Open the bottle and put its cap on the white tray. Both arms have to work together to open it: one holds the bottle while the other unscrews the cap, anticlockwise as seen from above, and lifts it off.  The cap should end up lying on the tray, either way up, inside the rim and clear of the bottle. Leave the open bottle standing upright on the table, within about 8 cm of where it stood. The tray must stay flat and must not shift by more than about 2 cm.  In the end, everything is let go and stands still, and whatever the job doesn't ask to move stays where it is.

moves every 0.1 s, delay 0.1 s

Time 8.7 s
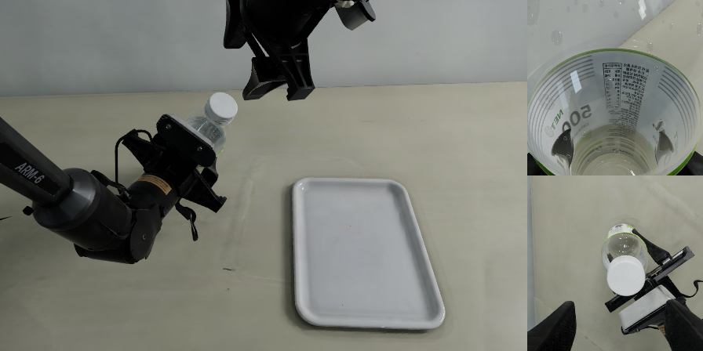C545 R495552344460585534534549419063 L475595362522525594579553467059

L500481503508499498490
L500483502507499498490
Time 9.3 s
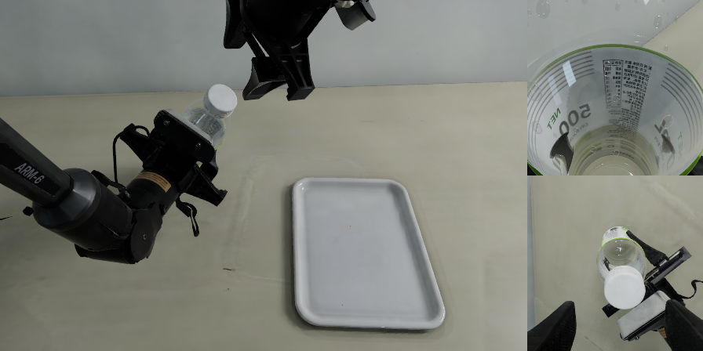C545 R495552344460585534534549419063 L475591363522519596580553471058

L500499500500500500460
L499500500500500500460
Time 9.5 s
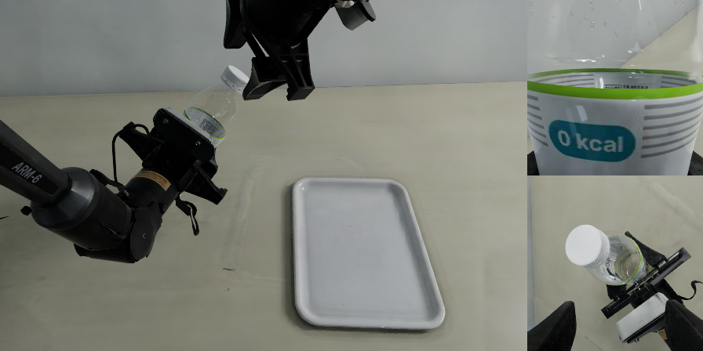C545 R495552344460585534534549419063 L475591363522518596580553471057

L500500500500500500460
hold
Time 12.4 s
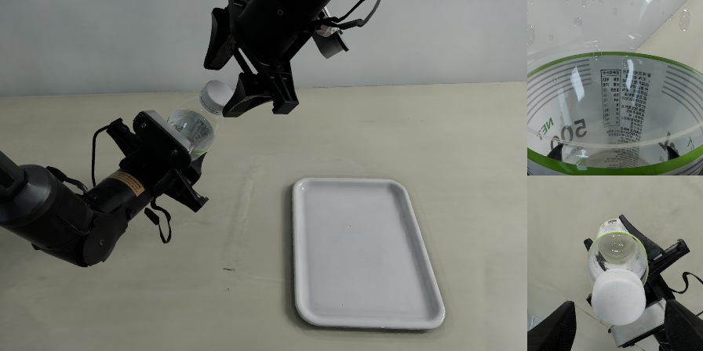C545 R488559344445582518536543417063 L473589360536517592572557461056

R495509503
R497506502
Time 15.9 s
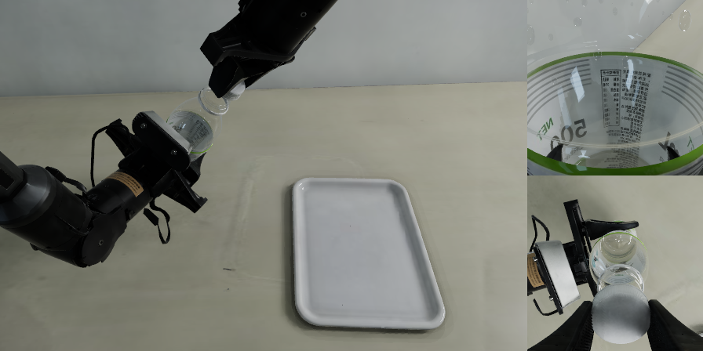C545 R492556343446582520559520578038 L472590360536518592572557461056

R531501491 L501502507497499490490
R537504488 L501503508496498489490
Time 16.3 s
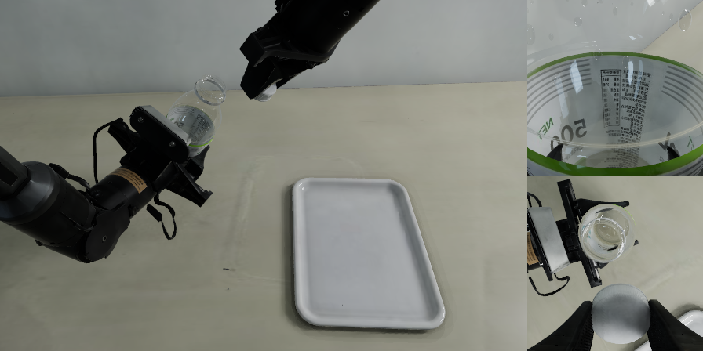C545 R502556341447582521560519578038 L474589361537516592578549460056

R534513489498499496490 L499510508495498488490
R533515489497499495490 L498509509495498488490
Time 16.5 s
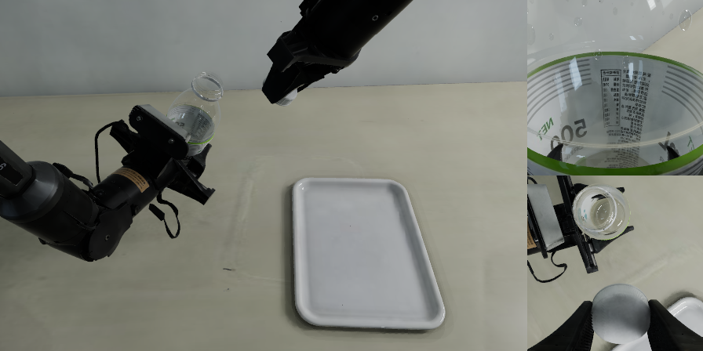C545 R510557339448583521561518577038 L474590362537516592581542460056

R534522488495499491490 L498509510495498488490
R534527487494498487490 L498508511495497487490
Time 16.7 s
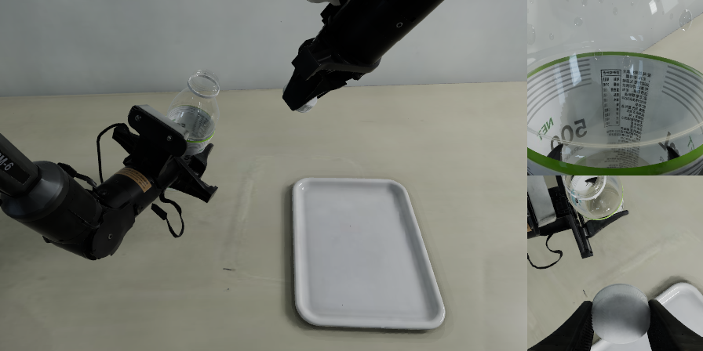C545 R514558338450584520561518577038 L475591363537516591583537460056

R531528488494498486490 L498508510495497488490
R528533489494498485490 L497509509495498488490
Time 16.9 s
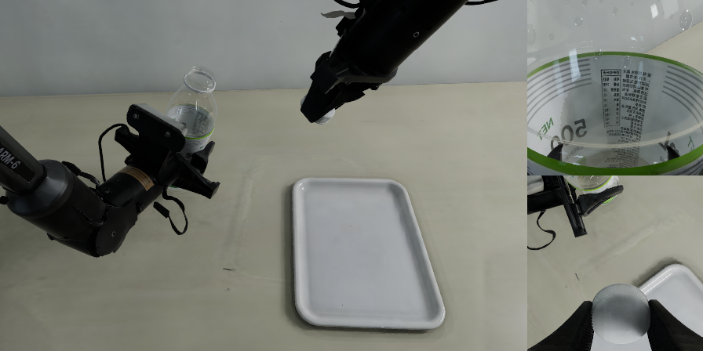C545 R519562336456588517562516577038 L475591365537516592586531460056

R526537489494498485490 L497509509495498488490
R526540490493499485490 L497510509495498488490
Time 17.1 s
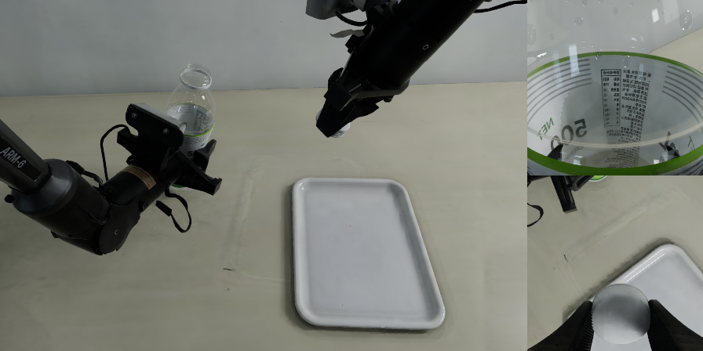C545 R524566335463592515563513577038 L475592366537516591588524460056

R522544491493499486490 L497509509496498488490
R519548492493500487490 L497509509496498488490
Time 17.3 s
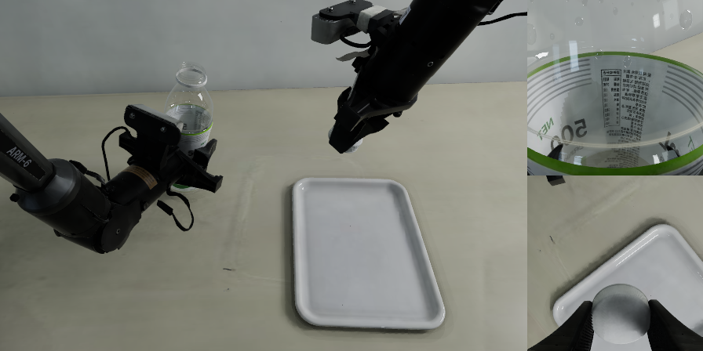C545 R528571334470595513563510577038 L475593367537516591590518460056

R517549493493500487490 L497508508496498489490
R513550495495500488490 L497508508496498490490
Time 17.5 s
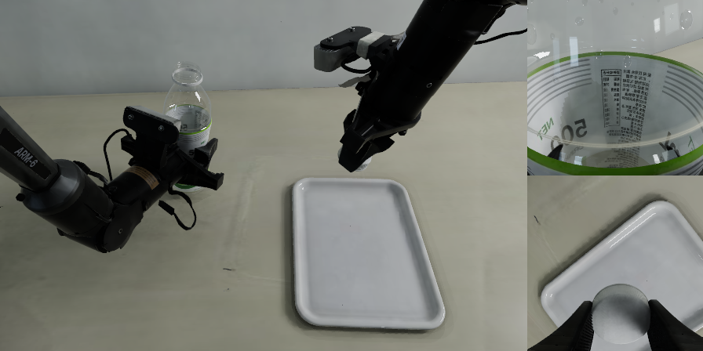C545 R532579332478597508564508576038 L476594368537516591591510461056

R510550496495499489490 L497508507497498491490
R508549495496499490490 L497508507497498492490
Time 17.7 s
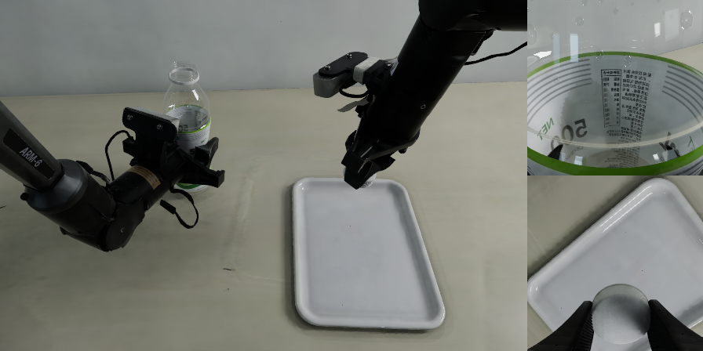C545 R534586332485599506565506576038 L476595369538515591592505461056

R506549496496499490490 L496508505498498494490
R504546496496500491490 L496508504499498497490
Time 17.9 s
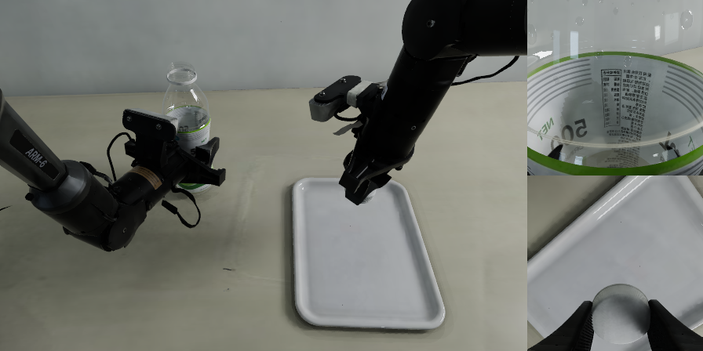C545 R536593331490599504565504576038 L476596369537515591592502462056

R503541496496500492490 L496507503
R502535496497499494490 L496507503
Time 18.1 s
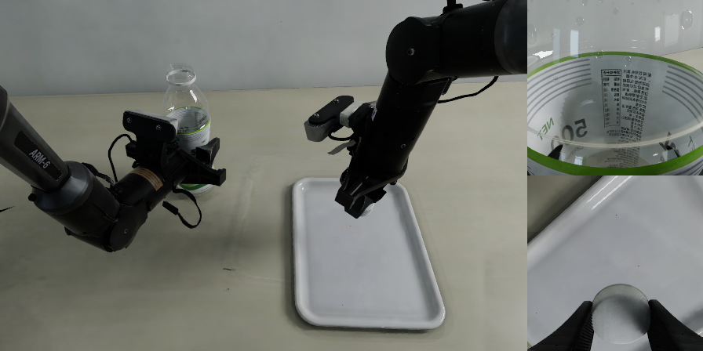C545 R536598331493600502565503576038 L476596369537515591592501462056

R501529496497499495490 L496506502
R501526496498499496490 L496506502
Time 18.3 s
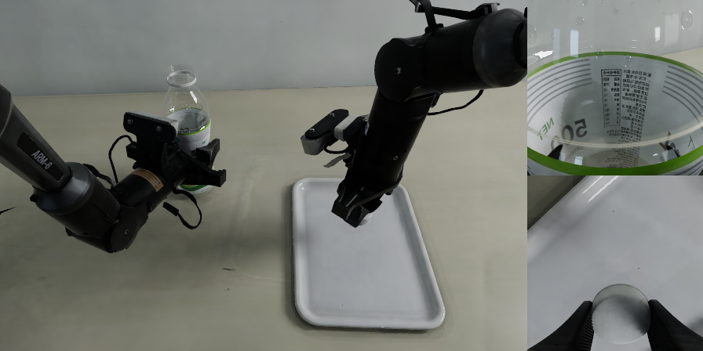C545 R537603331497600501565501576038 L476597370538515591592501462056

R501523495498499496490 L496506502
R500518495498499497490 L496506502
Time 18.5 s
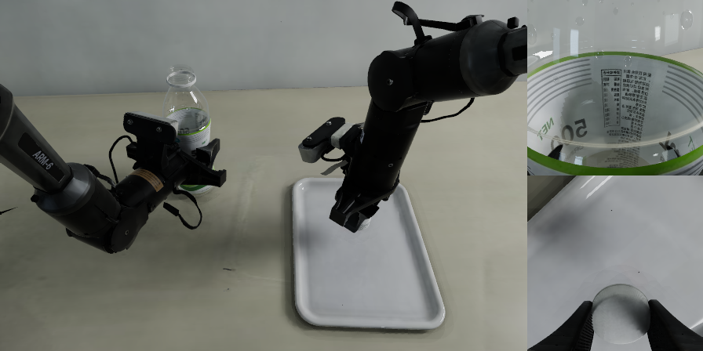C545 R537606332498600501565500576038 L476597370538515592592501462056

R500516495498499498490 L496506502
R500516495498500498490 L496506502
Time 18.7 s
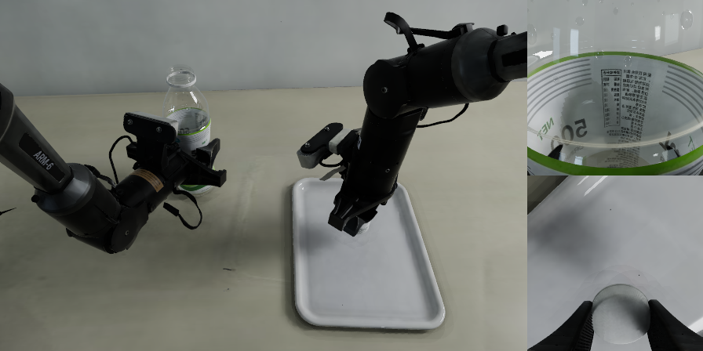C545 R537607331499600500565500576038 L476597370538514592592501462056

R500516495498500498490 L496506501
R501517495498499497490 L496506501
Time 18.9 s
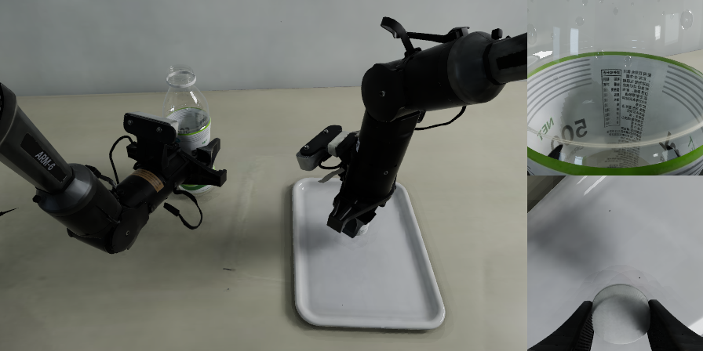C545 R537609332500600500565500576038 L476597370538514592592501462056

R501516494498499497490 L497506500
R501513494498499498490 L497506500
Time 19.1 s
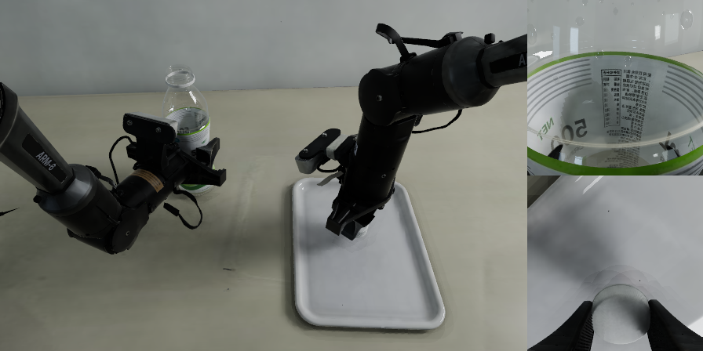C545 R537610332501600500565500576038 L476596370537513592593501462056

R500510494 L498506499
R500508494 L498505499
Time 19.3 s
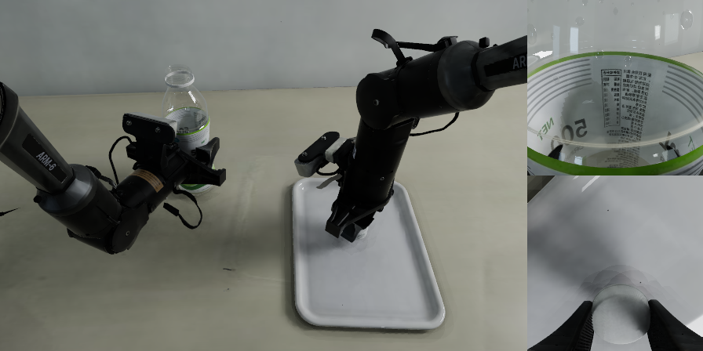C545 R537611332501600500565499576038 L476596370537513592593501462056

R500508495 L498505499
R500508495 L499505499
R500508494 L499504499
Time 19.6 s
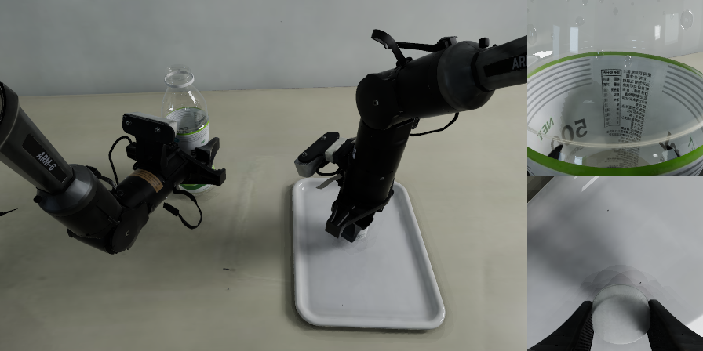C545 R537611331501600500565499576038 L476596370537513592593501462056

R500506495 L499504499
R500504497 L499504499
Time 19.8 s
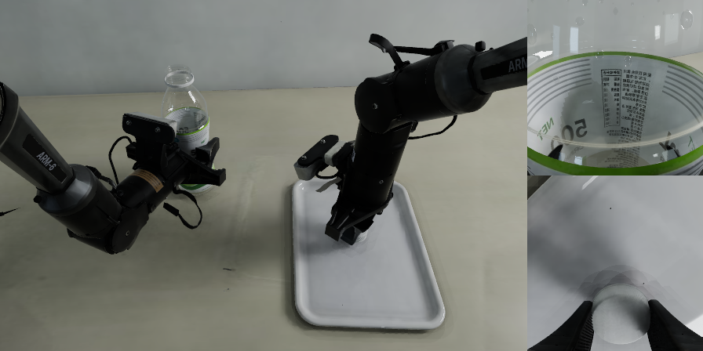C545 R537612331502600499565500576038 L476596370537513592593501462056

R500502499 L499504499
L499504499
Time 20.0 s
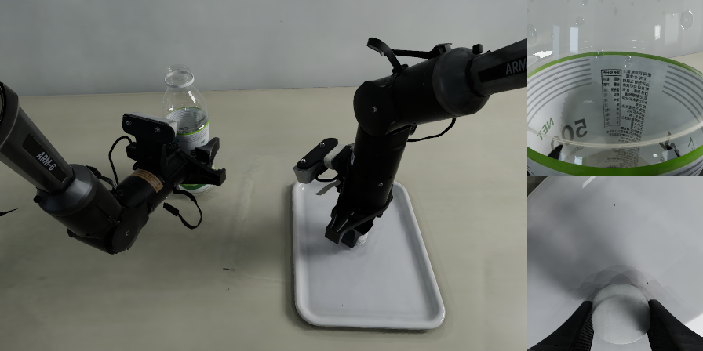C545 R537613330502600498564500577038 L476596370537513592593501462056

L499504500
L499503500
L499503499
L499503500
L499503500
L499503500
L499503500
L499502500
L500502500
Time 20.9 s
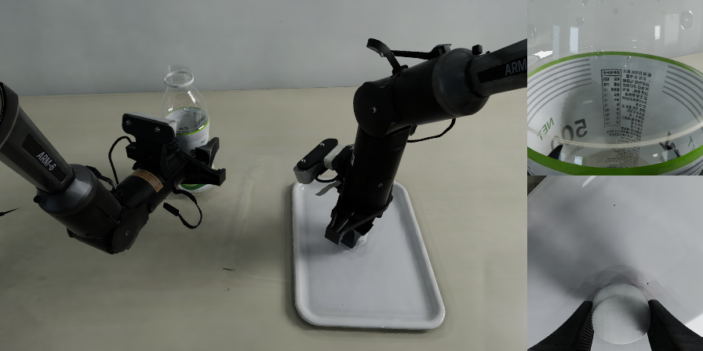C545 R537613330502600498564500577038 L476596370537513592593500463056

L500502499
L500502499
L500502500
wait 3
R500503500
R500506500
R500508500
